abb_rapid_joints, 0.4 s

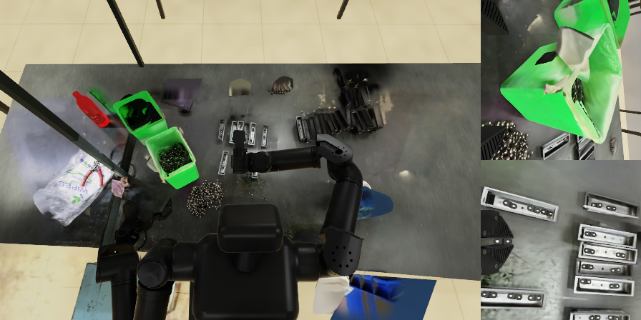R joints -89 -26 110 -109 -149 -6 -65, 428 13 70, 30 8 -95, 1 -100 -8, 8. L joints 61 10 49 -154 30 36 -33, 268 343 137, 79 -22 -58, -28 -96 -1, 108. Camera 0 27 1201, 37 -2 -93, -2 -100 2
T_ROB_R: MoveAbsJ [-88.6,-25.7,110.0,-109.2,-149.1,-6.1,-65.2], vmax, fine, tool0;
T_ROB_R: g_MoveTo 8.4;
T_ROB_L: MoveAbsJ [61.3,10.2,49.2,-153.8,29.7,36.3,-32.6], vmax, fine, tool0;
T_ROB_L: g_MoveTo 107.8;

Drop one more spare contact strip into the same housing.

T_ROB_R: MoveAbsJ [-87.9,-22.2,109.6,-99.4,-148.0,-4.2,-61.4], vmax, fine, tool0;
T_ROB_R: g_MoveTo 0.0;
